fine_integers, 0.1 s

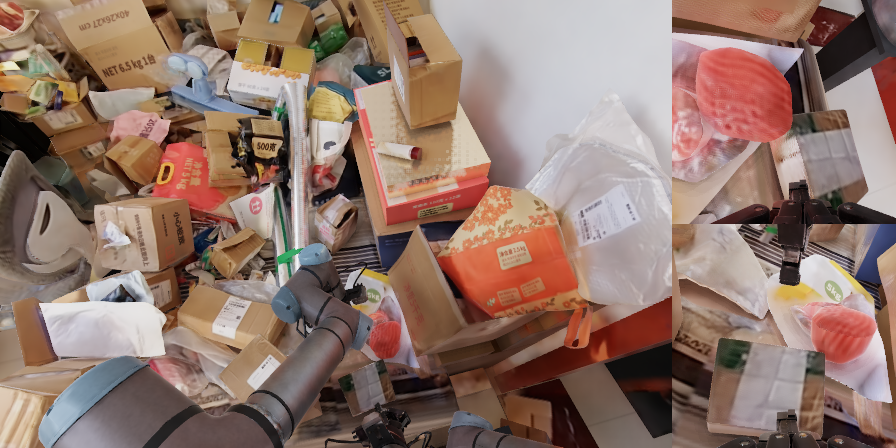R 187 -66 157, 57 -11 -81, 18 -95 25, 0. L 363 -40 155, -53 -19 -83, -85 18 50, 0. Camera 138 41 1095, 56 -11 -82, -23 -97 -2
18710,-6593,15657,27979,3705,8585,41,36261,-4009,15512,16949,-19327,-2888,29

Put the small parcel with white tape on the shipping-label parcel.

16585,-6503,15424,28505,3343,8231,7,33599,-3818,15265,17228,-18818,-3479,25
